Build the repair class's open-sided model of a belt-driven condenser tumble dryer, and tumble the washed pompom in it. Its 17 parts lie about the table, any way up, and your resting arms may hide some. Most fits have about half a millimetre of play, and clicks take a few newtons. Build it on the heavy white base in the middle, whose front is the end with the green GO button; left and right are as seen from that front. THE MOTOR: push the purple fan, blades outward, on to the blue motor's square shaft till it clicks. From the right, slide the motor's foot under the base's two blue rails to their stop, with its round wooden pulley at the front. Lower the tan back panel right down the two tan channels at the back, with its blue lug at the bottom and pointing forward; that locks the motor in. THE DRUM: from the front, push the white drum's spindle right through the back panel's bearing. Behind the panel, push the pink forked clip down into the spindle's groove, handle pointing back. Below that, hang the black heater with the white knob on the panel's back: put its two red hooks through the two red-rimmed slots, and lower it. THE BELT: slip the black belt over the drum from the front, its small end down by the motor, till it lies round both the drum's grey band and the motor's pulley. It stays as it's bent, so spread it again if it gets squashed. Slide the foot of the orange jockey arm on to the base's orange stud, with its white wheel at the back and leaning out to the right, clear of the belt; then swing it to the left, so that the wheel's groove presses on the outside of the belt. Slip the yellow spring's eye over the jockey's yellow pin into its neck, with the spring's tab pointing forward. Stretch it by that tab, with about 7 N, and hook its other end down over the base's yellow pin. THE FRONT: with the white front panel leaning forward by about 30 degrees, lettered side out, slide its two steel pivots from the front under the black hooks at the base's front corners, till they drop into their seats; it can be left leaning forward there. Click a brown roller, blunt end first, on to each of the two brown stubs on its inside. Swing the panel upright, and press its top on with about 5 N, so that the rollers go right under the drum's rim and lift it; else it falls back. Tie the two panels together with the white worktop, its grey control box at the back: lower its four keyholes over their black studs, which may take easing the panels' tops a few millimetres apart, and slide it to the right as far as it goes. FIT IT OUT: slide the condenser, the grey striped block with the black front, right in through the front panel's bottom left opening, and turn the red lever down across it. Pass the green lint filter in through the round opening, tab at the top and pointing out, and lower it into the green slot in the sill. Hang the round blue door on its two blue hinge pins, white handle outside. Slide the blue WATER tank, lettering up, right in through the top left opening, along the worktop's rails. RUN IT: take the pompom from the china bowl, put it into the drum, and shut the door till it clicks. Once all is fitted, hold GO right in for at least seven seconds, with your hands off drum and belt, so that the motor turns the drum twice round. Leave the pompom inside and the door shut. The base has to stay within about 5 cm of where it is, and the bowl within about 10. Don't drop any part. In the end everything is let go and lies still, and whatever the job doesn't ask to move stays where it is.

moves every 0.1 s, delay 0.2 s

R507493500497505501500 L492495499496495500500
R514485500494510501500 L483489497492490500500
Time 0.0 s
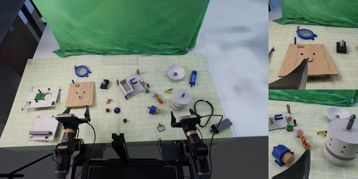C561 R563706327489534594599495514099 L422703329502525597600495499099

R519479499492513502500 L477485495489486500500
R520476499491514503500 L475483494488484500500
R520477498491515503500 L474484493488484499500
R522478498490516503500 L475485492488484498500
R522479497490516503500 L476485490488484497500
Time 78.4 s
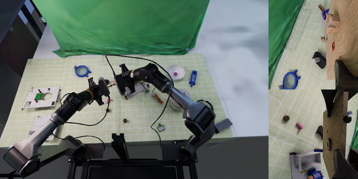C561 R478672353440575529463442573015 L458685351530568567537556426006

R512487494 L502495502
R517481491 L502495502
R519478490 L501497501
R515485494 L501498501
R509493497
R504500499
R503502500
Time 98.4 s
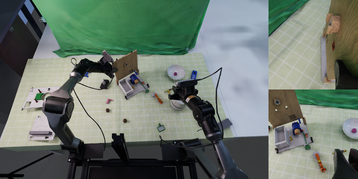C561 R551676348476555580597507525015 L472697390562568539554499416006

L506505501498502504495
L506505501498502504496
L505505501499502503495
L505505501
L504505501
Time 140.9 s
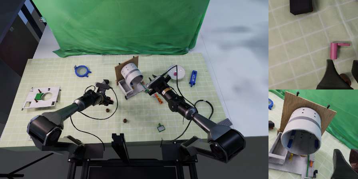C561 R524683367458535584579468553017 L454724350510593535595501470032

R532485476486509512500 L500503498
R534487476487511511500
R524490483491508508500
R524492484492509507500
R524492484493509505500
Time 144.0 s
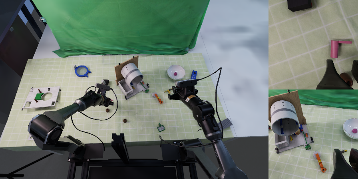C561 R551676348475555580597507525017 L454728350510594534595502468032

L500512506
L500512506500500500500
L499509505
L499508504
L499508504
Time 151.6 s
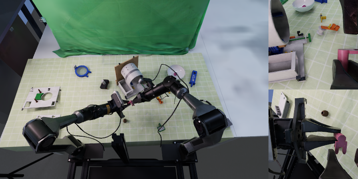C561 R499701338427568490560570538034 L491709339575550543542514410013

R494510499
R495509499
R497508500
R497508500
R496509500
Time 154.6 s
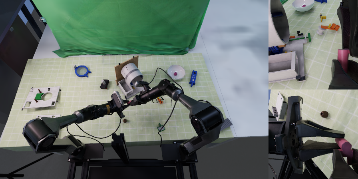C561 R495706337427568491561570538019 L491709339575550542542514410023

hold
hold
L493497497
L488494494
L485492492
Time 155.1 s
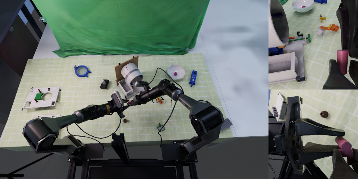C561 R495706337427568491561570537019 L491709339576549542542513410023

L488497494
L489499495
L489500496
L489500496
L489500496
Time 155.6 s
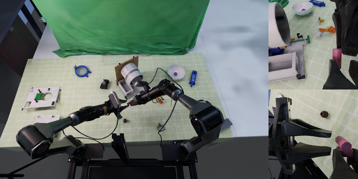C561 R495706337427568491561570537019 L488705337577548542541513410023

L489500496
L489500496
L491501497
L493503499
L494504500
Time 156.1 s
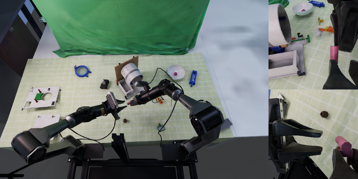C561 R495706337427568491561570538019 L485703335577548542540513409023

L495504500
L496503500
L496503500
L496503501
L497503501
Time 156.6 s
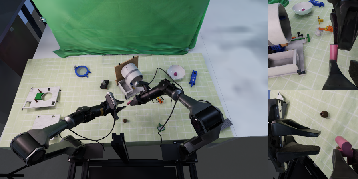C561 R495706337427568491561570538019 L485703335577548542541513410023

L498502501
hold
hold
hold
hold
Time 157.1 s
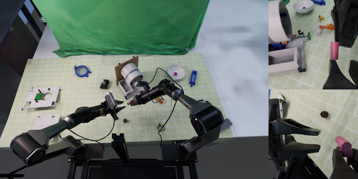C561 R495706337427568491561570538019 L484704335576549542541513410023

R500491502503500501490
R500483503506501502490
R501471509512502503490
R502463514516504503490
R502470515514504502490
R505474522515507500490
R507475528517509499490
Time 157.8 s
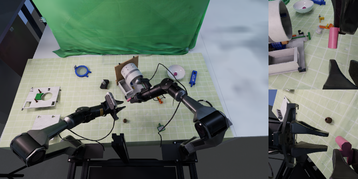C561 R495695340425566501558566548019 L484704335576549542541513410023

R509475536520511498490
R511475540521512497490
R512478543521513496490
R513479544520514496490
R509485532514510498490
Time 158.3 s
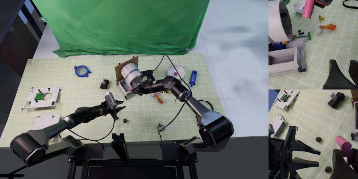C561 R499687352429565525566550556019 L484704335576549542541513410023

R508484532514510498490
R509482535516511498490
R508485530513509499490
R509483533515510499490
R509482536517510498490
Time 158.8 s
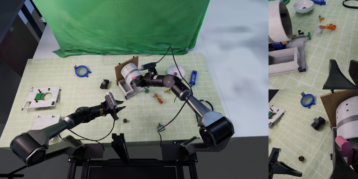C561 R502681365436561547575534557019 L484704335576549542541513410023

R507486531513509499490
R506484533514509499490
R506482536516509499490
R504485529513507500490
R503482530515506499490
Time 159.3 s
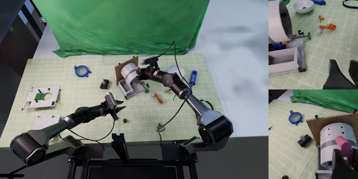C561 R505674376443552564581521555019 L484704335576549542541513410023

R502479532517506499490
R501474535520506499490
R499471535522505499490
R498470534524505500490
R498469533526505499490
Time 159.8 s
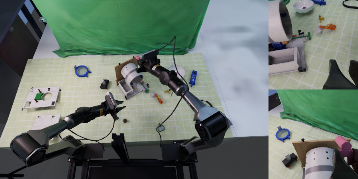C561 R505666388449537577585506553019 L484704335576549542541513410023

R493473527525502501490
R492481516518500501490
R484482511518495503490
R478482508521493503490
R473480507524491504490
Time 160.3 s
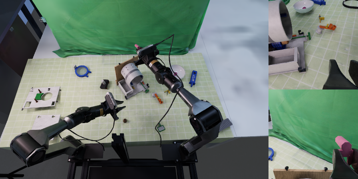C561 R503658398452515586586489550019 L484704335576549542541513410023

R470484503524489503490
R469489499522488503490
R477492497515491503490
R482499495511492503490
R486503494509493504490
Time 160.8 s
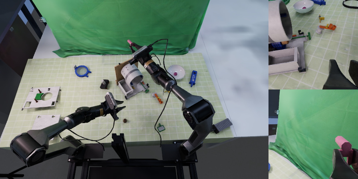C561 R493655400441491580579474556019 L484704335576549542541513410023

R487506494508494504490
R488510494506494503490
R490511495504495501490
R491511495504495501490
R493509496503496501490
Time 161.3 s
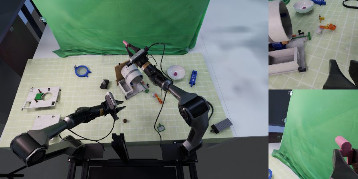C561 R489656399436482575576471558019 L484704335576549542541513410023

R495507497502497502490
R497505497
R498504498 L498498498
R498504498 L496497497
R498504498 L495498497
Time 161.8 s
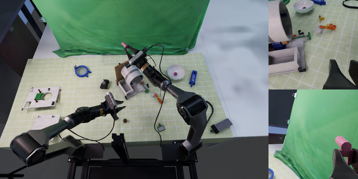C561 R487657398434480573575469559019 L484704335576549542541513410023

R498504498 L497500498
R499503499
hold
hold
hold
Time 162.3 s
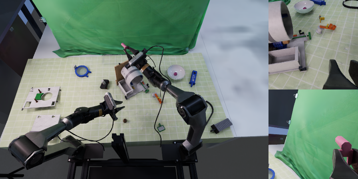C561 R487658398434479572574470560019 L483703334576549543541514410023

hold
L496492506500497498500
L492485513500493497500
L491478524500489495500
L492472533501486493500
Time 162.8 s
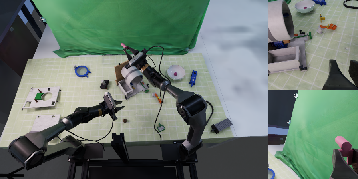C561 R487658398434479572574470560019 L481702335575549544544512411023

L493473534502486494500
L492473536501485493500
L491473538500484492500
L491476536499484493500
L489477536498484492500
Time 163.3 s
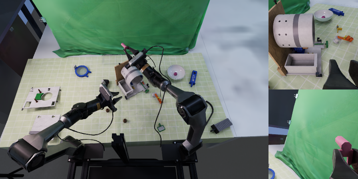C561 R487658398434479572574470560019 L478692347570541559561510421023

L487476537498483492500
L488479533498485492500
L487479533496484492500
L485478535495482491500
L488483529496486493500
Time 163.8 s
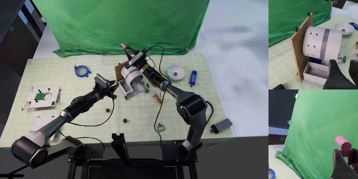C561 R487658398434479572574470560019 L473683360560536572577501436023

L486483529496485492500
L484482531494483490500
L487485525495487492500
L488481526496487490500
L490476528496488488500
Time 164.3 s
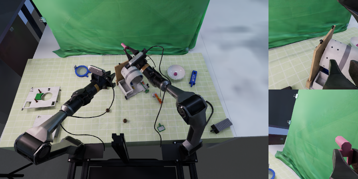C561 R487658398434479572574470560019 L468676372547534581588487455023

L493481522498491491500
L485485523496487492500
L477487526494483492500
L475487529491481488500
L477489529489482486500
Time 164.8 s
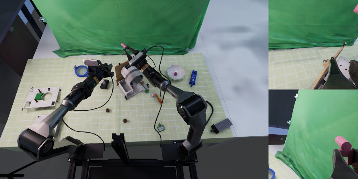C561 R487658398434479572574470560019 L463669381537532587592473471023

L488493524486487484505
L495495520485490483505
L501496516485493482500
L504495514486493482500
L507494513487495482500
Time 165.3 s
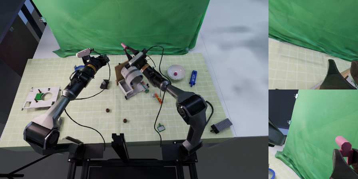C561 R487658398434479572574470560019 L457665390527541587586448498028

L510493512487496482500
L515492510486499481500
L519491508486501481500
L523488506487503481500
L526486504488505480500
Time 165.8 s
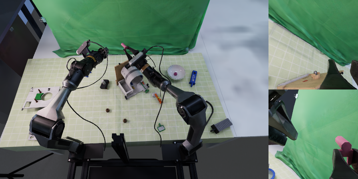C561 R487658398434479572574470560019 L461662394534549580568429515028

L527484502489507481500
L526484500491508484500
L523486499493508487500
L519487498496507490500
L515489499497506492500
